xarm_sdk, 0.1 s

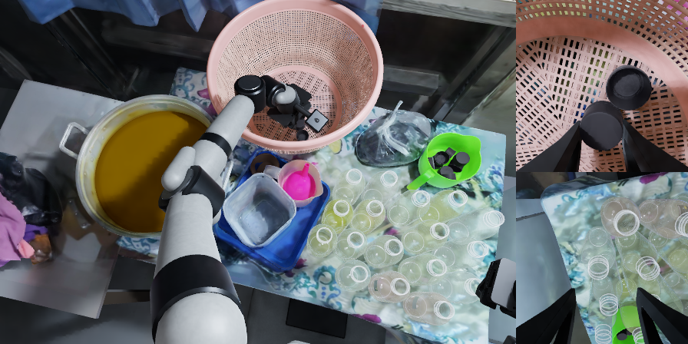R 179 -228 274, -7 4 -100, 24 97 2, 48. L 541 161 41, 0 -23 -97, -87 48 -11, 32. Camera 122 84 919, 28 16 -95, 21 -97 -10
right.set_servo_cartesian([179.4, -227.6, 273.8, 178.9, -4.1, 166.0])
right.set_gripper_position(457)
left.set_servo_cartesian([540.6, 161.1, 41.1, -173.4, -11.5, -120.5])
left.set_gripper_position(305)

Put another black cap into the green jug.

right.set_servo_cartesian([179.3, -227.4, 273.7, 178.9, -4.2, 166.0])
right.set_gripper_position(467)
left.set_servo_cartesian([543.2, 171.5, 71.6, -171.4, -9.8, -120.4])
left.set_gripper_position(257)
